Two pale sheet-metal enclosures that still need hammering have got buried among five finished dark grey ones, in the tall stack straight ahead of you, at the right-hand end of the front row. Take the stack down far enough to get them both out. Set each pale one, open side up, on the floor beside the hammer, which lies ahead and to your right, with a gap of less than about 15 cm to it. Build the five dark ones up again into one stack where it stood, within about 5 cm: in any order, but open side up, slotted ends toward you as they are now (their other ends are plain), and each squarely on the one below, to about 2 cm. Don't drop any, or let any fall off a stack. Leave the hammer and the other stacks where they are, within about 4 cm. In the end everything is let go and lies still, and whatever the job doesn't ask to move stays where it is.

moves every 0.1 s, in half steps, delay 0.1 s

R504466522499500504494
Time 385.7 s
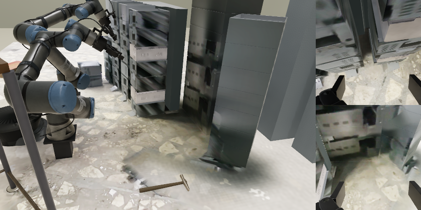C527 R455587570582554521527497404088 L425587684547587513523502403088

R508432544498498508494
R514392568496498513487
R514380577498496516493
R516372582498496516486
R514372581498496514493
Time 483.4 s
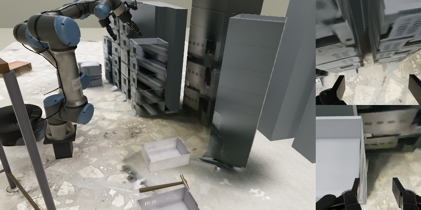C527 R471566632560577523536500407048 L425587684547587513523502403088

R460498451
R483498481
R500502500
hold
hold
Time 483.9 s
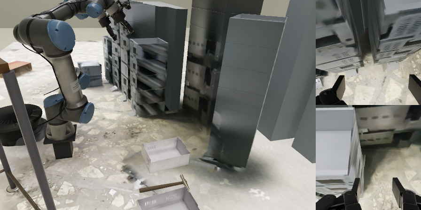C527 R465565624560577523536500407048 L425587684547587513523502403088

hold
hold
hold
hold
hold
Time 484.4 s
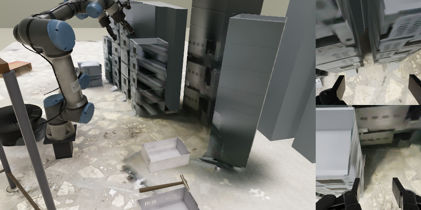C527 R465566624560577523536500407048 L425587684547587513523502403088

hold
hold
hold
hold
hold
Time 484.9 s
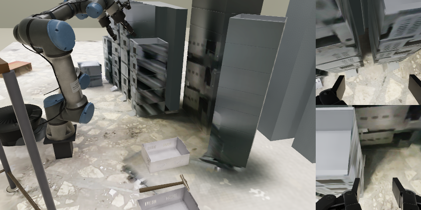C527 R465566624560577523536500407048 L425587684547587513523502403088

done
